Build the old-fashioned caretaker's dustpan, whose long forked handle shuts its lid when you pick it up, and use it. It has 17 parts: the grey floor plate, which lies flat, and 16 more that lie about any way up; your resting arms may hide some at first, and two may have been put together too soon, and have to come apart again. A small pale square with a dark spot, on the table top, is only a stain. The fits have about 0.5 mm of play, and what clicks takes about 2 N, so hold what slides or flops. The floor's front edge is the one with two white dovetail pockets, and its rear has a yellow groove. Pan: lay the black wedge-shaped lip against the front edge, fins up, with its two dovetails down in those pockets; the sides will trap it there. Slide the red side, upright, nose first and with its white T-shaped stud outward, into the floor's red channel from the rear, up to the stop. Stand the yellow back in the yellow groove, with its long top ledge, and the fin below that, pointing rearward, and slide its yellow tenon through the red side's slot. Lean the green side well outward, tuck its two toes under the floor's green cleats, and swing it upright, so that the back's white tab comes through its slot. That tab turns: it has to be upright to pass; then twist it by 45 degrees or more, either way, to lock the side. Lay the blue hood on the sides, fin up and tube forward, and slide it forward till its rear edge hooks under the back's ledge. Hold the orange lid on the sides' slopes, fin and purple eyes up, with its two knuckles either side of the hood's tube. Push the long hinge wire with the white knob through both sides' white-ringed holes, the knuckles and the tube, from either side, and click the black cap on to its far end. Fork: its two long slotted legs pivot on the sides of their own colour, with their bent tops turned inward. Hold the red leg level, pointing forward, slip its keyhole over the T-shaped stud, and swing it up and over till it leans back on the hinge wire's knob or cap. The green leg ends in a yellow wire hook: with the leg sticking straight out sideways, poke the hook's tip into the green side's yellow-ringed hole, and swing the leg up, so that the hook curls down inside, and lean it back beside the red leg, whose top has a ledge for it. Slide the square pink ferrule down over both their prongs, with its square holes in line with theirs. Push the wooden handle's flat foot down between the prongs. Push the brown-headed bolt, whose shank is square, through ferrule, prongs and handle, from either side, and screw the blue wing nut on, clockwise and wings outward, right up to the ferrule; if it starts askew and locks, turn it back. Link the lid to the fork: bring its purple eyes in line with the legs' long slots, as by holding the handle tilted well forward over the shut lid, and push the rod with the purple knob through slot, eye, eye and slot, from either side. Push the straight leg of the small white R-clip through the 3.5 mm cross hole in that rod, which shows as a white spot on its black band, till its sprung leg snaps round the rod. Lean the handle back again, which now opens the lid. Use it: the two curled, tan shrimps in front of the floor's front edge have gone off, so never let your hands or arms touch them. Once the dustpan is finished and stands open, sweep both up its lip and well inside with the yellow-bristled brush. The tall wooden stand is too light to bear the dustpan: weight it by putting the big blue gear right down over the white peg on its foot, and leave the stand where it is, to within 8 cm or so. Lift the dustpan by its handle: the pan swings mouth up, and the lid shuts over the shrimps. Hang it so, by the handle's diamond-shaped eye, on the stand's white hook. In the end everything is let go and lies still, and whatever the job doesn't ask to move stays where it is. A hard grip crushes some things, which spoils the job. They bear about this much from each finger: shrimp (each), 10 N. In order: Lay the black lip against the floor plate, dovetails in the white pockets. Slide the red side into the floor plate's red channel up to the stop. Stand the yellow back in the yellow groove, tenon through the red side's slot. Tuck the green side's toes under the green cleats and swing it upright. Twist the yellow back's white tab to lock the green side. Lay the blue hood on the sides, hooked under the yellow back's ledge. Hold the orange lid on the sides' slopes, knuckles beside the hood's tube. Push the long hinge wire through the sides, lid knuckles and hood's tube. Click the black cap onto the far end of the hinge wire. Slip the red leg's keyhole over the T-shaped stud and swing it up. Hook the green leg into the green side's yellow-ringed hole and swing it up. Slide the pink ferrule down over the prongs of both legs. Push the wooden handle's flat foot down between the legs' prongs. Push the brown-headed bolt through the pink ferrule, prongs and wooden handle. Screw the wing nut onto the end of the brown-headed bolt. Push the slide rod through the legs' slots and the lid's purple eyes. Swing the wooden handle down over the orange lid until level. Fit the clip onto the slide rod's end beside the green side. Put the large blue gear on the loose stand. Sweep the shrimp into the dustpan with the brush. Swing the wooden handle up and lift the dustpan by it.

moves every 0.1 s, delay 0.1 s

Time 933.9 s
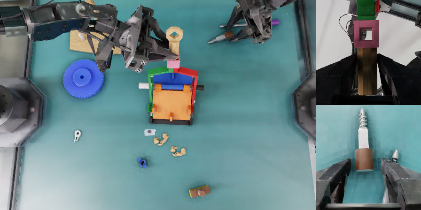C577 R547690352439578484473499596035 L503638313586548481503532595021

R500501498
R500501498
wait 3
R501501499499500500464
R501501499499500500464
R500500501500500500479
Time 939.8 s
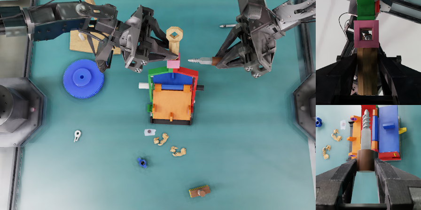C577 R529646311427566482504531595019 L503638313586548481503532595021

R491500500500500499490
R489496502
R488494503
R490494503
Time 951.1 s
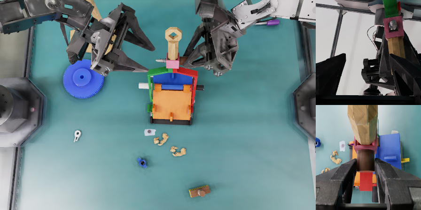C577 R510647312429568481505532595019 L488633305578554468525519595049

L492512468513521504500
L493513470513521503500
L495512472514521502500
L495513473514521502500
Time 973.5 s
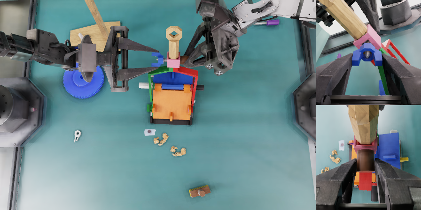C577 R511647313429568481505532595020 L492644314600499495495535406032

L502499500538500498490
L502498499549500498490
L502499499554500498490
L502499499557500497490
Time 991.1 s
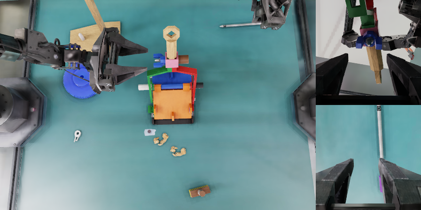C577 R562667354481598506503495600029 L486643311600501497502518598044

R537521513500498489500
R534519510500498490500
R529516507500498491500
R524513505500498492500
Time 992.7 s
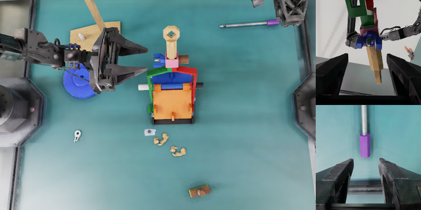C577 R581677362502600507496493600029 L486643311600501497502518598044

R506504499
R504502499
R502502499
hold
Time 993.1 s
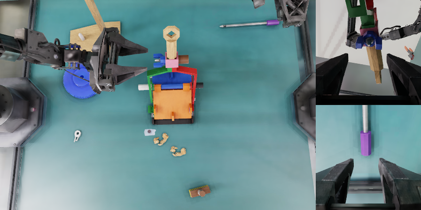C577 R582678361503600506496494600029 L486643311600501497502518598044

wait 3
R501508501499500500500
R501515501498500500500
R501513501
R501513500498501501500
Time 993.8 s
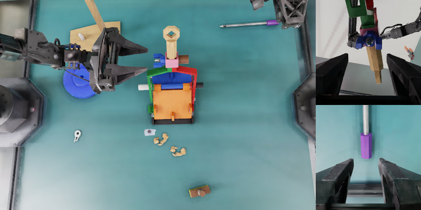C577 R583681362504600505495496600029 L486643311600501497502518598044

R500512501
R500512500498500501500
R500510500
R500509500
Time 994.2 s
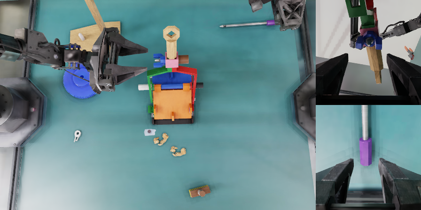C577 R583685362503600503495497600029 L486643311600501497502518598044

R500507500
R500507500
R500508500
R500507500
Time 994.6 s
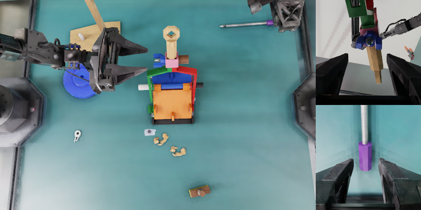C577 R583688362502600502495498600029 L486643311600501497502518598044

R500504500
hold
hold
hold
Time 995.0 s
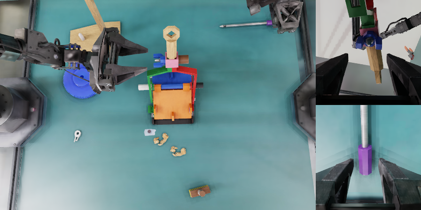C577 R583689362502600502495498600029 L486643311600501497502518598044

R500501499500500499470
R500500500500500500470
R500500500500501500484
R500500500500501500487
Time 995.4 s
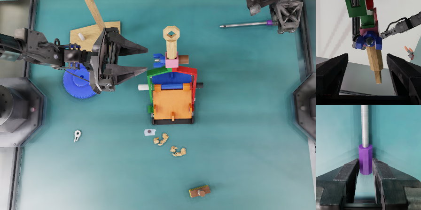C577 R583689362503600502495498600014 L486643311600501497502518598044

R500500500500500500487
R500500500500500500487
R500491500
R500483500
R500475502
R497469506
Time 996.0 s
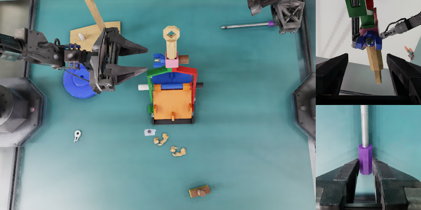C577 R584687361504600500496500600014 L486643311600501497502518598044

R496475507503500502490
R496485506503499502490
R496491506503499502490
R496492506
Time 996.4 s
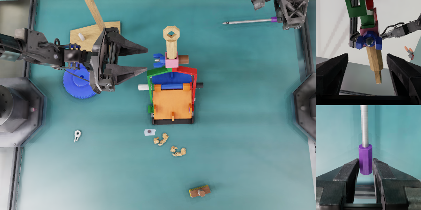C577 R584682361504600500496500600014 L486643311600501497502518598044

R496492506
R497493506
R497494505
R498496504
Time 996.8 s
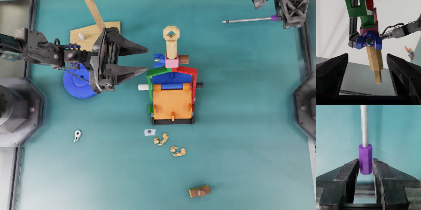C577 R584681362503600502496498600014 L486643311600501497502518598044

R499498502
hold
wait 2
R495495489
R491490478
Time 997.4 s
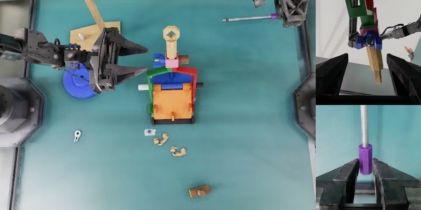C577 R583680362502600503496497600014 L486643311600501497502518598044

R487489466500500498490
R488491459
R489492457
R492494456500500498490
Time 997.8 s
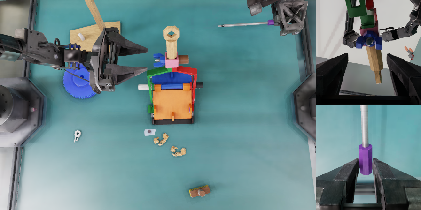C577 R578675353502600505496495600014 L486643311600501497502518598044

R495496455
R496497456500500497490
R497499456501500497490
R499501455501500497490
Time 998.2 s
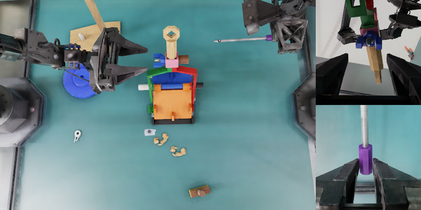C577 R575671338502600507497493600014 L486643311600501497502518598044

R500502455501499497490
R501505456501500497490
R501508456502500497490
R501509457503500497490
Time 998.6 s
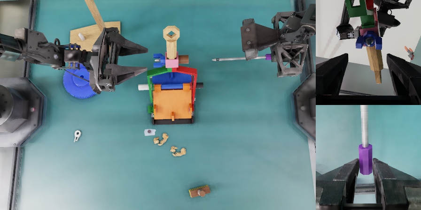C577 R573670323502599510498490600014 L486643311600501497502518598044

R501512458503499498490
R500514459503500499490
R502512473
R499513475503499498490
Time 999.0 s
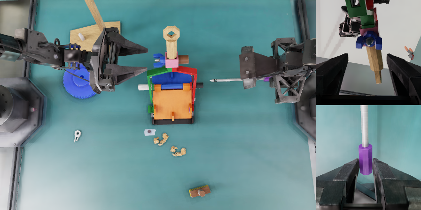C577 R570672308501599513497487599014 L486643311600501497502518598044

R497515476503501499490
R496517472503499499490
R499516478503499498490
R500515483502499497490
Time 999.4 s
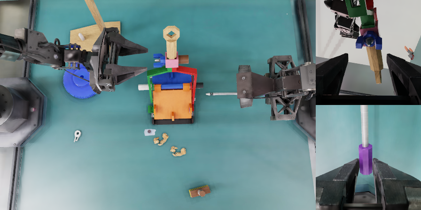C577 R568674300499599516499484599014 L486643311600501497502518598044

R501514488502500497490
R501513490502500498490
R502512492502500497490
R502511494502500497490
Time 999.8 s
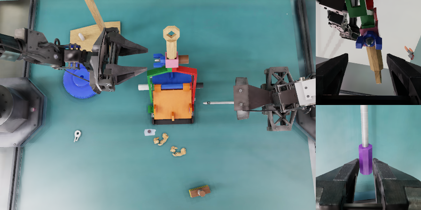C577 R566677295498598518499482598014 L486643311600501497502518598044

R503510495
R502509494
R501509494501500498490
R501508496
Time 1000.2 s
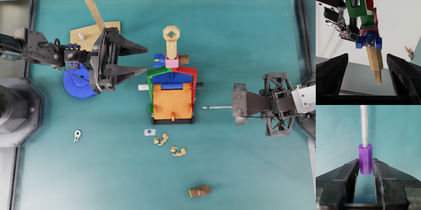C577 R566679292498598518499482598014 L486643311600501497502518598044

R501506499
R502506501
R503505501
R503505501
R503505501
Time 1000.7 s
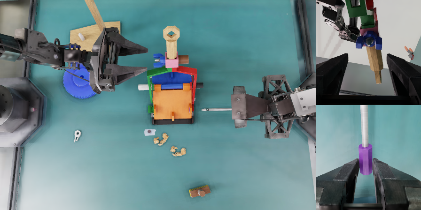C577 R565679292498598518499482598014 L486643311600501497502518598044

R503504501
R502503501
R502502501
R502501500
